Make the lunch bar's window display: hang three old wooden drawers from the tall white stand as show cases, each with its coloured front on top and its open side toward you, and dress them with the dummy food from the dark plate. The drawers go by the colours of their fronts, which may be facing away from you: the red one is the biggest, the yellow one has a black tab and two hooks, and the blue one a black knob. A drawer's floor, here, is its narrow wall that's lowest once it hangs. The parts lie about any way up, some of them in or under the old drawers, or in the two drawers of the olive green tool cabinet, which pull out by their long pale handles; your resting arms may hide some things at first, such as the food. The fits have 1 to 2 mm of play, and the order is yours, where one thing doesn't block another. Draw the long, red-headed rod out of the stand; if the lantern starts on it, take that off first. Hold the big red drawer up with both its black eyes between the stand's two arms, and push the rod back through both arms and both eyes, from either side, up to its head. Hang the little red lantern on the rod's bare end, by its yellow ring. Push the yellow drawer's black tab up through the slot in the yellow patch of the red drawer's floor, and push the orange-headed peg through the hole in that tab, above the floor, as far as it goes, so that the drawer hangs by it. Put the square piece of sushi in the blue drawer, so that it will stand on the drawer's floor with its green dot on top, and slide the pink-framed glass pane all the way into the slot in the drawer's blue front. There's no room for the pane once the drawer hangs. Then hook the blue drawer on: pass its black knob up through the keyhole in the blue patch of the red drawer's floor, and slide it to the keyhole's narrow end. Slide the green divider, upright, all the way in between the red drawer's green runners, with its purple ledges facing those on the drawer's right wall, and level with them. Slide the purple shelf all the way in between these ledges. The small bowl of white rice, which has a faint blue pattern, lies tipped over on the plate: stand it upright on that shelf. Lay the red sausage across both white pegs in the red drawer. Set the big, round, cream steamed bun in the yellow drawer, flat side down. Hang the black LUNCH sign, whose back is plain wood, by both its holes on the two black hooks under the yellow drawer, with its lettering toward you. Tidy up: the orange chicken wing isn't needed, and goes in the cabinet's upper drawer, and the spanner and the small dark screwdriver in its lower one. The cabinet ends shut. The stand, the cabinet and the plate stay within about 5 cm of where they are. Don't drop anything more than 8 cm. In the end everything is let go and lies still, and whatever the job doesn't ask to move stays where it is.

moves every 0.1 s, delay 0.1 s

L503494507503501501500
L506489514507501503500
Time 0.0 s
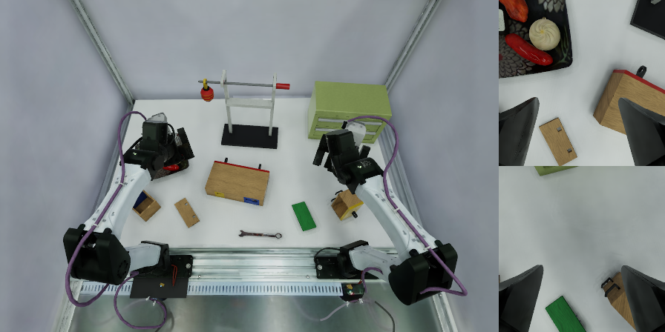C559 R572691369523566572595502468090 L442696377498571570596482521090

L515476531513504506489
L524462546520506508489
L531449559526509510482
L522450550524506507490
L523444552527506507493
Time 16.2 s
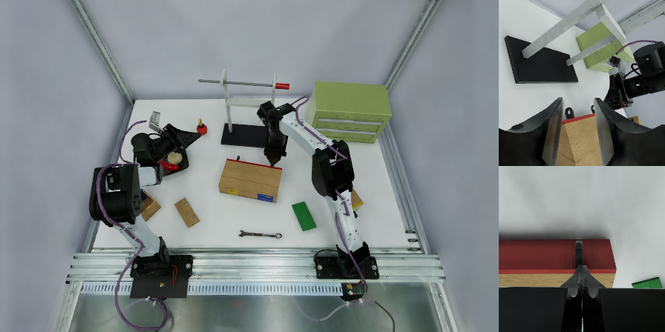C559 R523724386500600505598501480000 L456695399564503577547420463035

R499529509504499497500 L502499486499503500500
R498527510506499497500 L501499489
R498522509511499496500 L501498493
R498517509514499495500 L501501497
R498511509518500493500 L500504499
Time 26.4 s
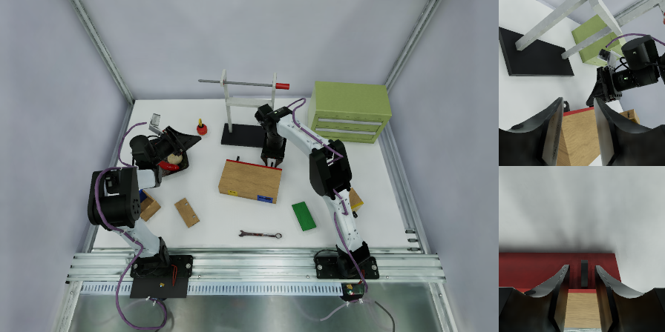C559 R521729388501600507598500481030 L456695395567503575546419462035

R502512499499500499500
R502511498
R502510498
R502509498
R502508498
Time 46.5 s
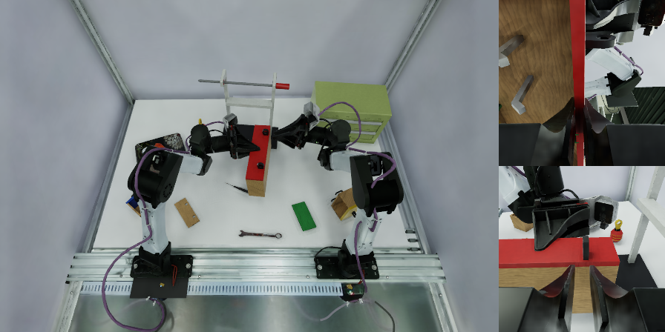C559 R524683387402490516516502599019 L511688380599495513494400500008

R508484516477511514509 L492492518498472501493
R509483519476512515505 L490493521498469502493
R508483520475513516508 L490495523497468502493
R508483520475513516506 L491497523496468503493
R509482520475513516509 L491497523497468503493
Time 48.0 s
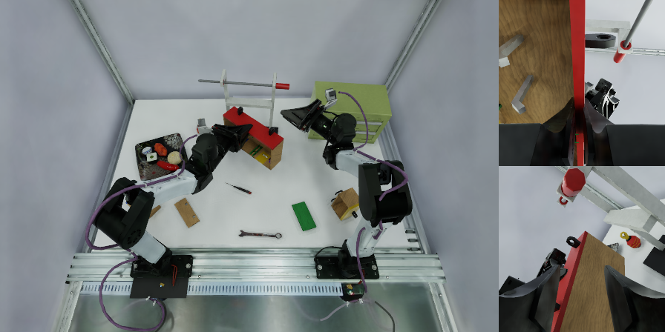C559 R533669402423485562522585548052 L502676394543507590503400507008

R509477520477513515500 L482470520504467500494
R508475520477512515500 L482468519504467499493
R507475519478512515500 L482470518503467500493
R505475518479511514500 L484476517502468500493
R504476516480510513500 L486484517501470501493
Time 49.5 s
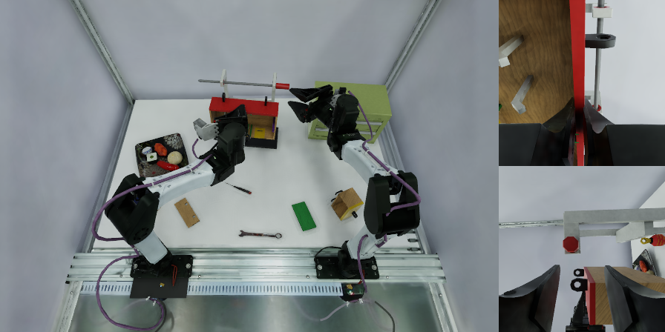C559 R538659412442503581501600498052 L495664402485506599505400507008

R500494500 L501493501502500497493
R501497500 L499491501502500497493
R501497500 L499494500
R501498500 L499498500
R500498500
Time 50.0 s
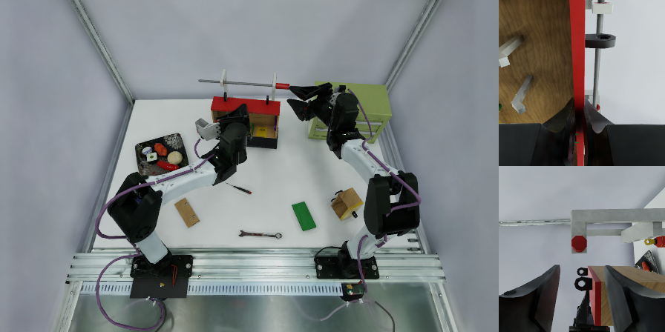C559 R538657412442501581501600499052 L496663403485505599503400505008

R500498500
hold
hold
hold
hold
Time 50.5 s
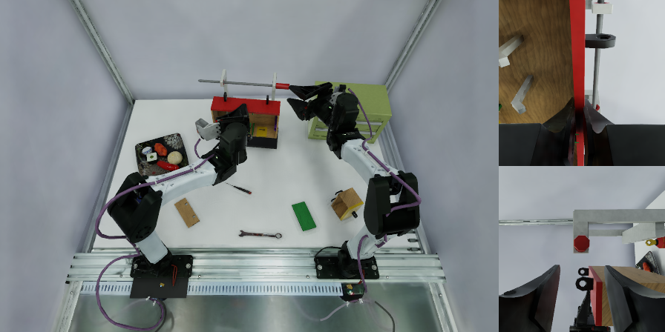C559 R538657412442500581501600500052 L496663403485504599502400505008

R499501503
R497501507
R492501513
R488503518
R488511519
R488521520495500499500
R491524519494501499500
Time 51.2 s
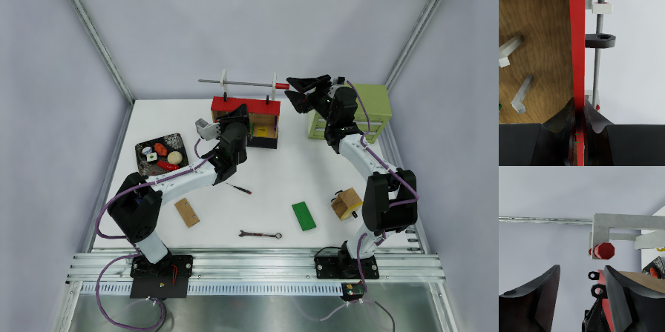C559 R535651414441496581500600505052 L496663403485505599503400505008

R492522518495501499500
R493519515495500499500
R493519514495500499500
R493518515495500499500
R493517514496500499500
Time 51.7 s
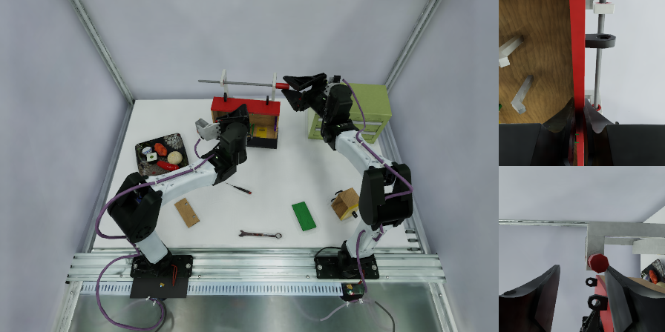C559 R533652418442497581500600504052 L496663403485505599503400505008

R493517513496500499500
R493517512496500499500
R494516510496500499500
R495517509495500499500
R496517508495500499500
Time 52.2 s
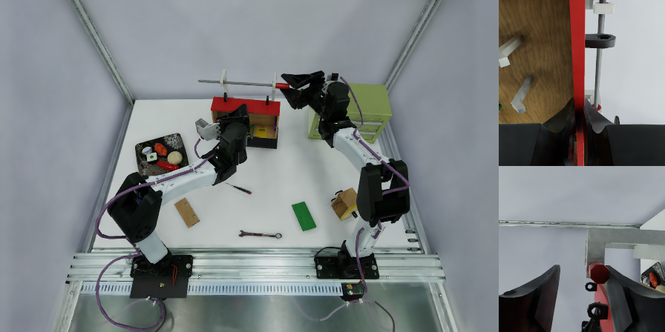C559 R532652420442497581501600505052 L496663403485505599503400505008

R496517507495500499500
R496517507495500499462
R497517507495500500462
R497513506497500500471
R498499502
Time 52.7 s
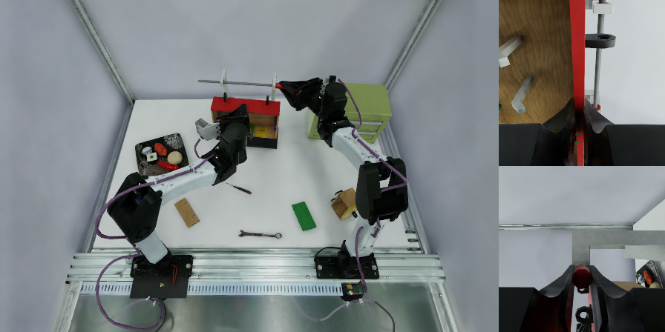C559 R531657422442501581502600500018 L496663403485505599503400505008

R498500502
R498500502
R498500501501500501482
hold
hold
hold
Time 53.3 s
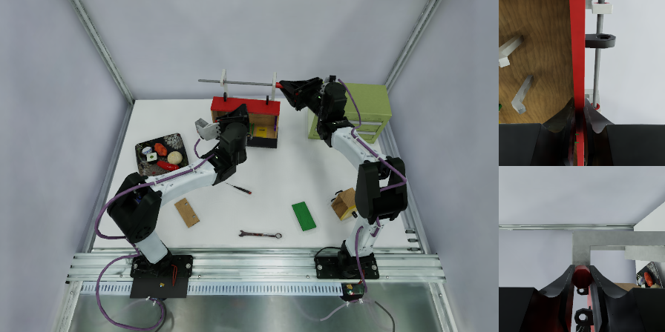C559 R531657422442500582502600501018 L496663403485505599503400505008

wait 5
R502500499
R504499499
R510499498
R516499497501499500490
R528499495
R539500494501498500490
R549501492
R555500490
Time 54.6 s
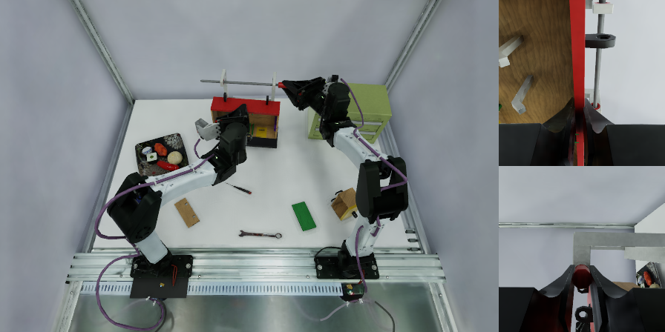C559 R534657422440499580502600503018 L496663402485505599503400505008

R559500489
R562500488
R562500488498502499490
R560500487497502499490
R559500487497502499490
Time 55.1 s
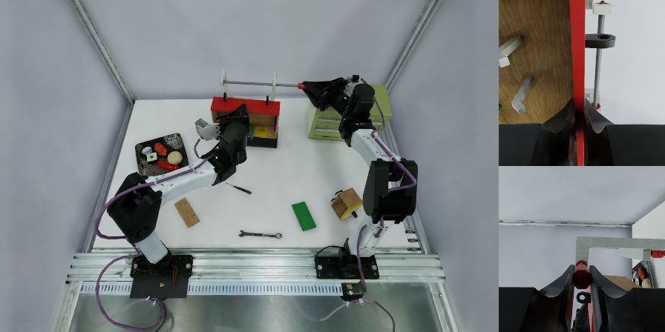C559 R552657421439498579501600504018 L496663402485505599503400505008

R558500486497502499490
R556500485497501499490
R554500484
R552500483
R550500484
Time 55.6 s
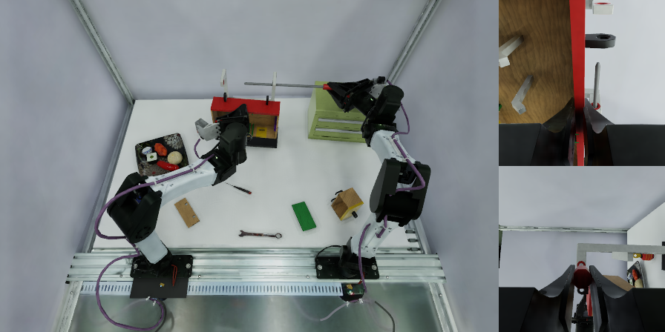C559 R572657420441498581502600504018 L496663402485505599503400505008

R548500485497499500490
R548500486497498500490
R547501488497498500490 L500500505
R547503489496498501490 L500500509
R538503490496499501490 L501500518
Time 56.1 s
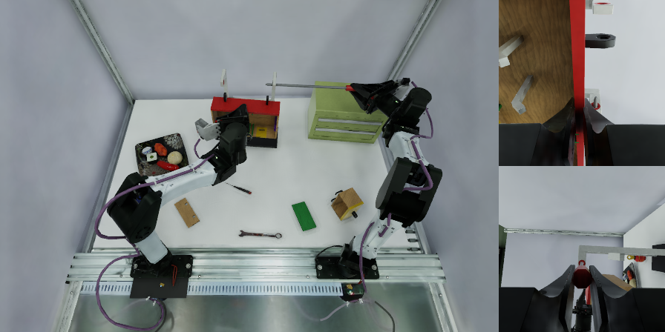C559 R589656418442497582503600505018 L496663402485505599503400505008

R529504491496499501490 L503499527
R518503492496499502490 L504498526
R512503493496499502490 L507499528
R509503493495499502490 L508501525
R509502494496499501490 L509501523
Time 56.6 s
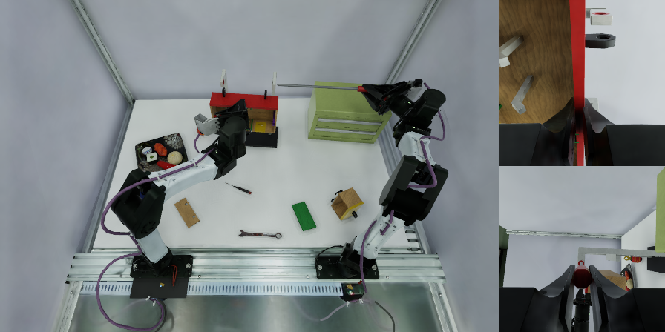C559 R597656417443497582503600505018 L495663408484504599502400505008

R509502494496500501490 L507502522
R509503494496500501490 L506502520
R507504495495500502490 L507502518
R505503496496500501490 L506501519
R501501498 L506501518500501500494
